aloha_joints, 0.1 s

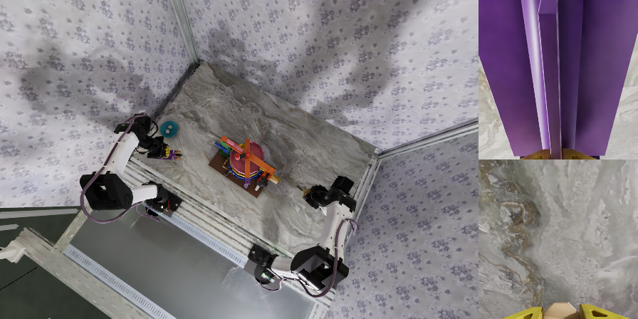R joints -8 108 81 -60 -15 96, 359 -306 67, 7 24 -97, -97 23 -1, 15. L joints 31 81 54 -69 15 -84, 192 374 82, 5 -27 -96, 89 45 -8, 3. Camera 168 -44 942, 20 11 -97, 50 -87 0
[0.541, 1.412, 0.940, -1.202, 0.264, -1.458, 0.03, -0.132, 1.886, 1.406, -1.051, -0.259, 1.668, 0.17]

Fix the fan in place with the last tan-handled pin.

[0.541, 1.390, 0.980, -1.292, 0.262, -1.457, 0.00, -0.132, 1.886, 1.406, -1.051, -0.259, 1.668, 0.00]
